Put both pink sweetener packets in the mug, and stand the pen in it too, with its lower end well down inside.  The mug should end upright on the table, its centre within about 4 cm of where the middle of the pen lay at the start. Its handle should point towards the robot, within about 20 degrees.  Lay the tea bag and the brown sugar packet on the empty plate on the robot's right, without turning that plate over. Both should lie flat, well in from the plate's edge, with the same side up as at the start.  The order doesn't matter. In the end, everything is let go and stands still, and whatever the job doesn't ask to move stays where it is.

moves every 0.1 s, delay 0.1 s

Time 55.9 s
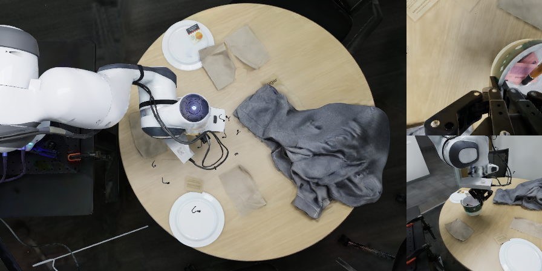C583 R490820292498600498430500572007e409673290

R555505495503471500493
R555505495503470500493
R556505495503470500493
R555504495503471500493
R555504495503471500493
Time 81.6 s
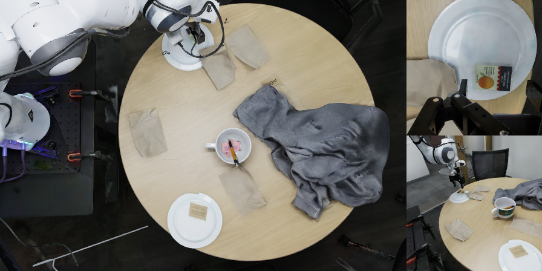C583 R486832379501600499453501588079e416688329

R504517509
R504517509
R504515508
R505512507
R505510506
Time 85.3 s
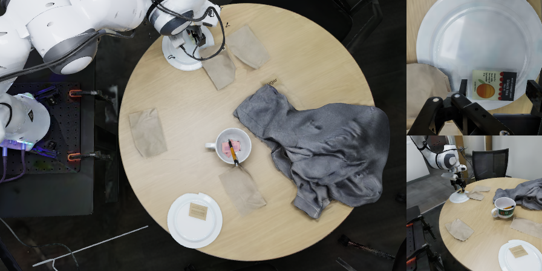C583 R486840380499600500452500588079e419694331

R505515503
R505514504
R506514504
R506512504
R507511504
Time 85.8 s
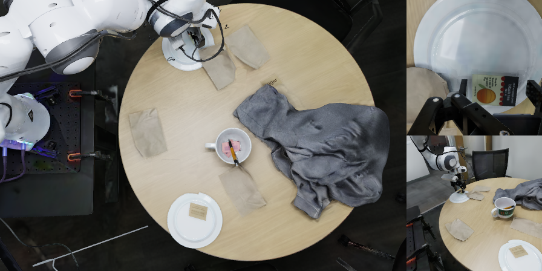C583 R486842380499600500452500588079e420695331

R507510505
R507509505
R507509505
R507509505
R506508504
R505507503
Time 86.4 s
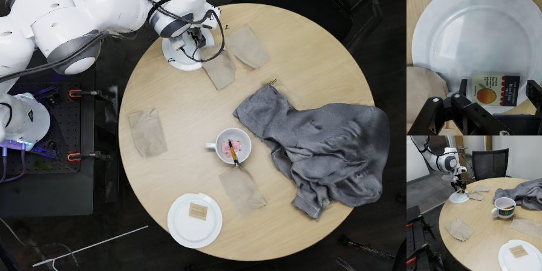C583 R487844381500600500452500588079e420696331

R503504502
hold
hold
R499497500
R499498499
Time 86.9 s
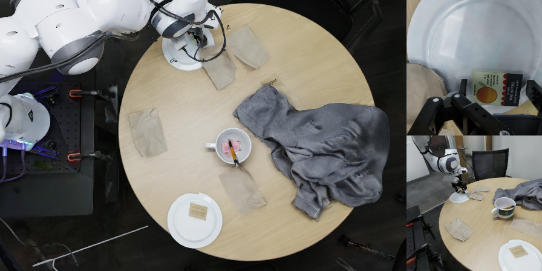C583 R488845382500600500451500587079e421698332

R498498499
R498498499
R498498499
R498498499
R498498498
R498498498
R498498498
R498498498
R498498498
R498498498
R498498498
R499498499
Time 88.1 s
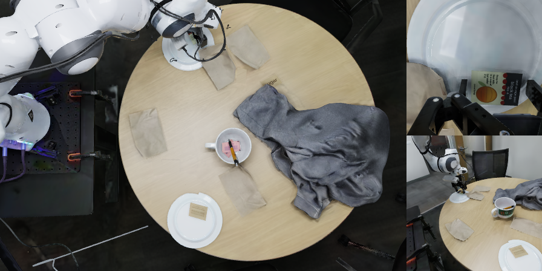C583 R488845382500600500452500587079e421698332

R499499499
hold
hold
hold
hold
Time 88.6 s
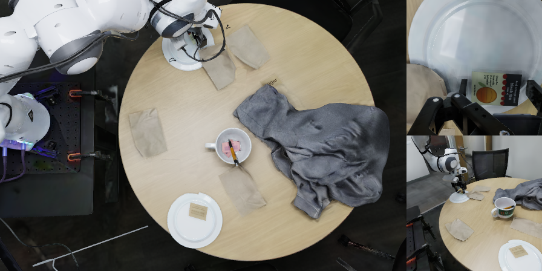C583 R487845381500600500452500588079e421698332

hold
R500500500500500500494
R500500500500500500494
R500500500500500500490
R500500500500500500494
R500500500500500500489
R500500500500500500494
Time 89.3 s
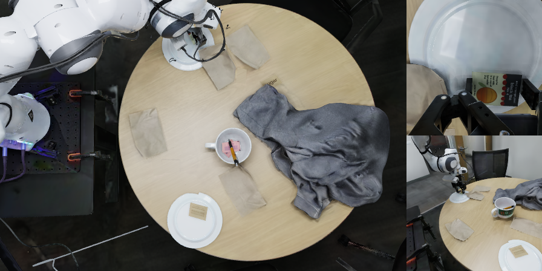C583 R487845381500600500452500587065e421698332

R500500500500500500480
R500500500500500500482
R500500500500500500482
R500500500500500500482
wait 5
R500490500
R500480500
R500459500500497501490
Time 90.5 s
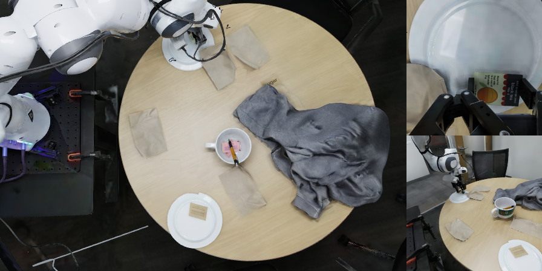C583 R488843382501600500452500587062e420695331

R498441499499495501490
R496435482500491501490
R493437465500489502490
R491456451501488502490
R491474445501489502490
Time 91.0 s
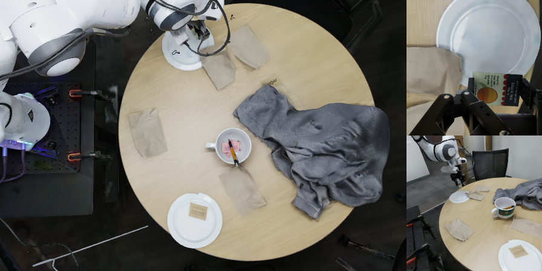C583 R490823375502600499445502584062e414684326

R490488447501489502490
R491496465502491502490
R494498470502492501490
R496499470503492500490
R498499464503491500490
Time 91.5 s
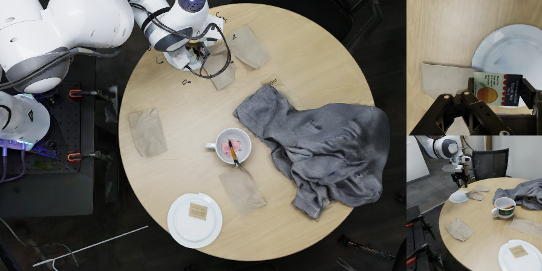C583 R487821356499600497439502579062e411677317

R500498471503493499490
R501498469503493499490
R501497468503492499490
R500498463503491499490
R501497471503493499490
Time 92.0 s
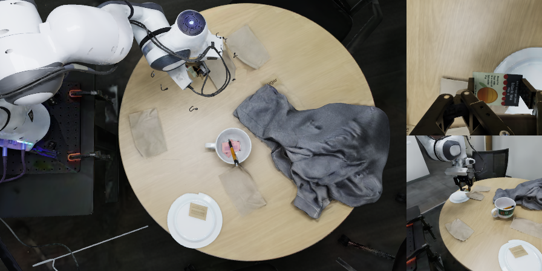C583 R487822341499600497433501575062e411675311

R501497469503493499490
R502497468503492498490
R502498463503491498490
R502498472503493498490
R503497470502493499490
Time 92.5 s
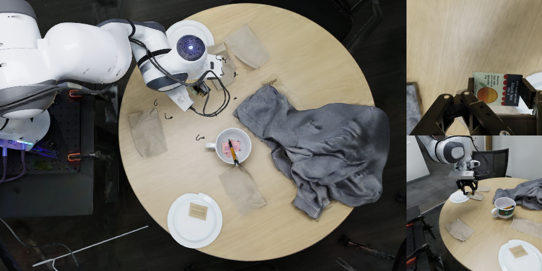C583 R486822326499600498429500571062e410673304

R503497468502492499490
R504497463502491498490
R504497471502493498490
R504498468502493498490
R504498467502492498490
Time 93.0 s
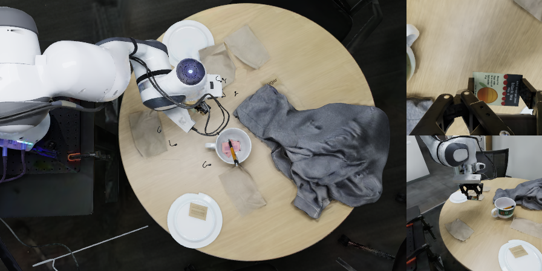C583 R485822312498600498425500566062e409672298

R505498461503492498490
R505498469503493498490
R506498468502493498490
R506498467502492498490
R506498463502491498490
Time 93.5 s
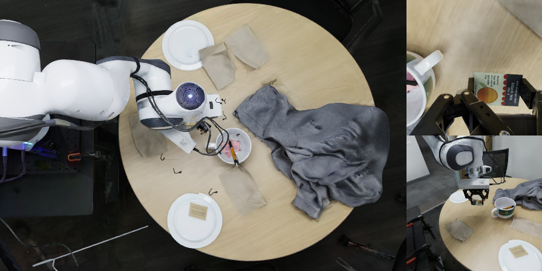C583 R485823298498600498421499561062e408672292

R506498471502493498490
R506498468502493497490
R507498466502492497490
R507499460502492498490
R507499468502493498490
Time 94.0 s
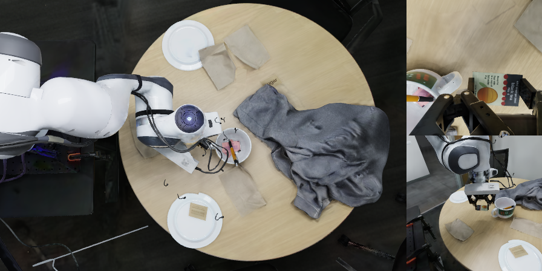C583 R484823283498600498417499556062e407672287

R508499466502493498490
R510500465502492498490
R511500460502492498490
R513501468502493498490
R513502466502493498490
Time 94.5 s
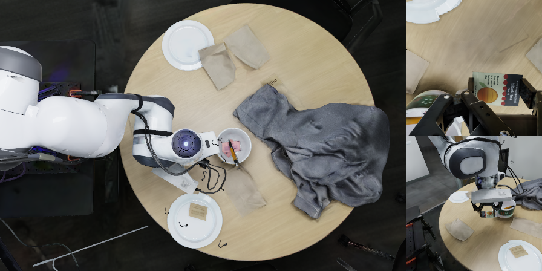C583 R483822268498600498414500551062e406672281

R514504464502492498490
R514505459502492499490
R514506466502493499490
R514506464502493499490
R514507462502492500490
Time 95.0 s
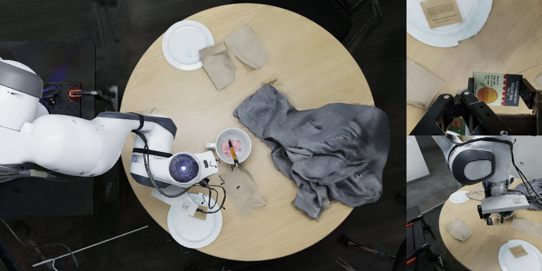C583 R483822254500600498411501546062e405673276

R514507457502492500490
R514506465502493500490
R514507463502493499490
R513507461502492499490
R513508456503491499490
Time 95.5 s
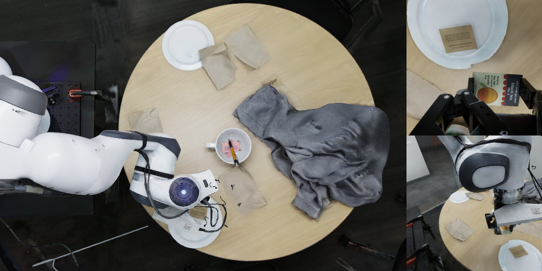C583 R482822240499600498408500540062e405676270

R513507464503493499490
R514511462503493499490
R515514462503492499490
R515517457503491499490
R515516466502492499490
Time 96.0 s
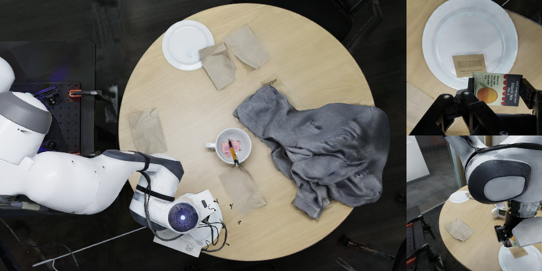C583 R482824225499600498406500533062e405679263

R515524468502493499490
R515531472502494499490
R515534474503495499490
R514534475502496499490
R513526480502497499490
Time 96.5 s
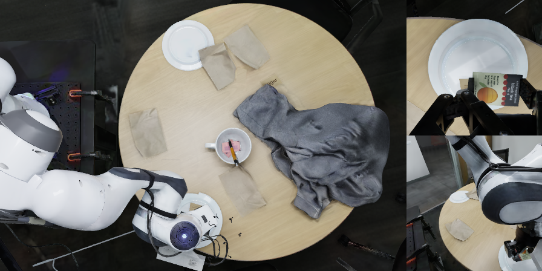C583 R482831216499600499404499529062e407686257

R513524485502497499490
R513522489501497498490
R512521492501497498490
R512520492501498498490
R512519492501498498490
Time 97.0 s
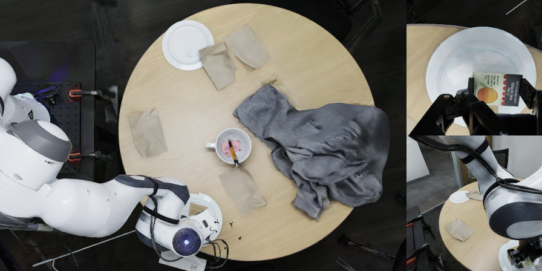C583 R482837214498600500404498528062e409691254

R512518491501498497490
R512518491500498497490
R512518491500498497490
R512516492500498497490
R512513493500498497490
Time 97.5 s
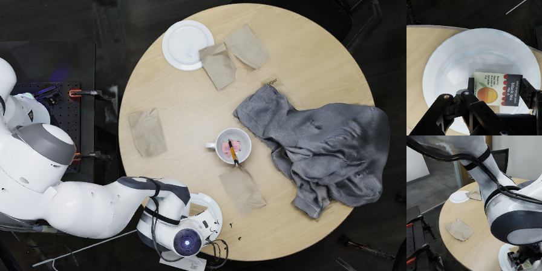C583 R482841213498600500404498528062e410694253

R512511493500498497490
R512509493500498497490
R512508493500498497490
R512508493500498498490
R510508494
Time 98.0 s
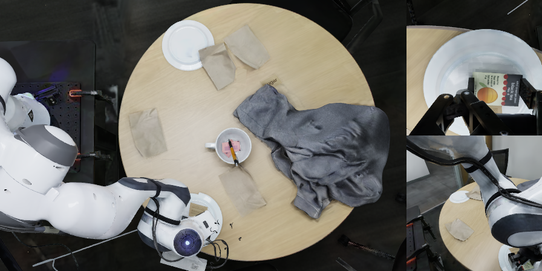C583 R484842212499600500404499528062e411696253

R507506496
R504504498
R502501500
hold
R500497502
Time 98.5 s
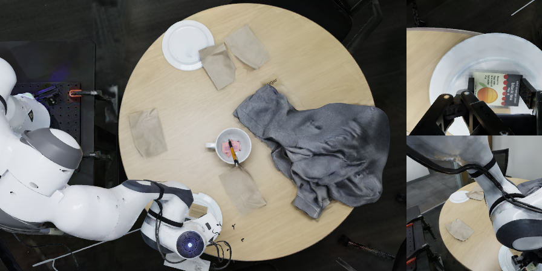C583 R486844211499600500404500526062e412698252

R499497502
R499498502
R499498502
R499498502
R499498502
R499498502
R499498502
R499498502
R499498502
R498498502
R498498501
R498498501
R497498501
R497499502
R497499502
R498500501
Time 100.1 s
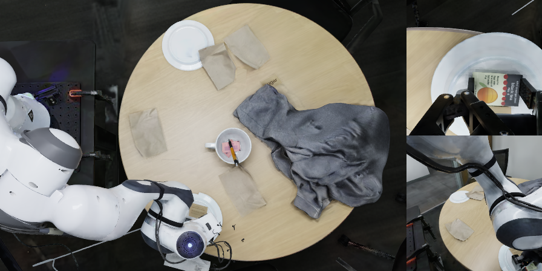C583 R486843211500600500404500527062e412698252

hold
hold
hold
hold
R500500500500500500514
R500500500500500500510
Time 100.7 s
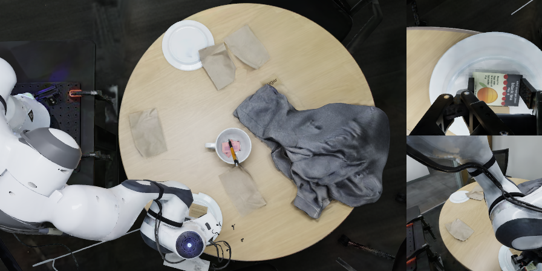C583 R485843211500600500404500527062e411698252

R500499500500500500510
hold
R500490500
R500481500
R500462500
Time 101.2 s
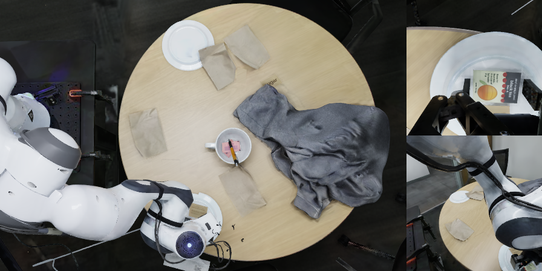C583 R486842211500600500404500527072e410695253

R499447501
R498435501
R496428502
R495434502
R495442503
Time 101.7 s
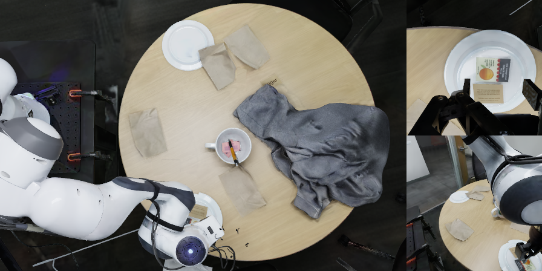C583 R487820211500600500404500527072e405685256

R495464503
R496483502
R497497501
R498503500
R500504499
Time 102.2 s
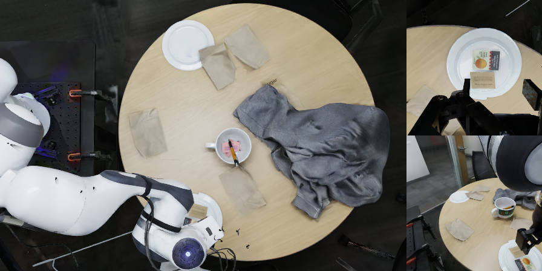C583 R485810212499600500404499526072e401678260

R502502498
R503501498
R504501498
R504501498
R504501498
R504501498
R504501498
R503501498
R503502499
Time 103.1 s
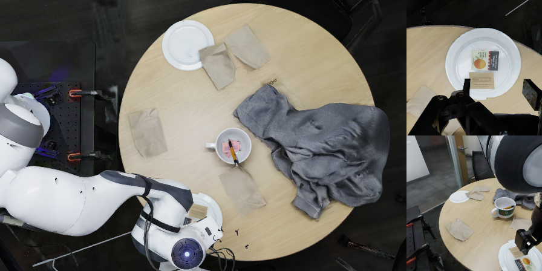C583 R485810212499600500404499527072e401678260

R502502499
R502502499
R501502499
hold
hold
hold
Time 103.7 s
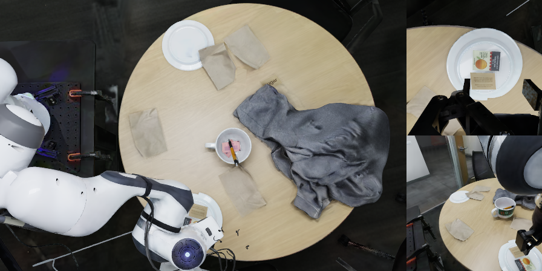C583 R485811211500600500404500527072e401678260

hold
hold
hold
hold
hold
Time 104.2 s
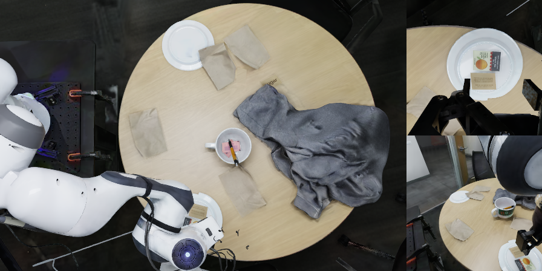C583 R486811211500600500404500527072e401678260

hold
hold
hold
hold
hold
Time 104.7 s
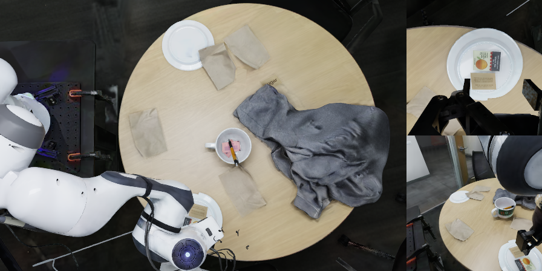C583 R486811211500600500404500527072e401678260

hold
hold
hold
hold
hold
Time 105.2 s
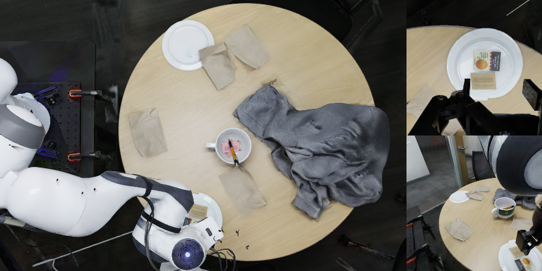C583 R486811211500600500404500527072e401678260

done
